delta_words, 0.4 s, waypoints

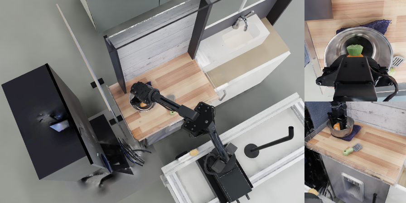R -41 1106 324, 4 100 -2, 91 -3 42, 35. Camera 1152, 0 96 28, 100 0 0

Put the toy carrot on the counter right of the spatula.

R right 4 up 66 away 6 tipaway 1 tipleft 2 close 12
